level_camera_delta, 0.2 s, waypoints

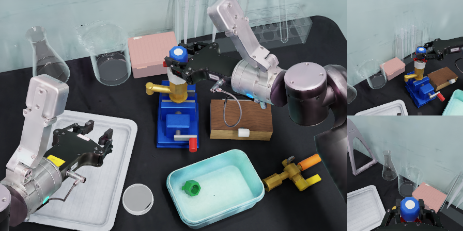R 11 632 523, -73 34 59, 62 0 78, 33. L -127 638 365, 38 50 78, 90 1 -45, 29. Camera 852, 0 85 53, 100 0 0

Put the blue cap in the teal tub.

R500493500500500500486 L500500500500500500501
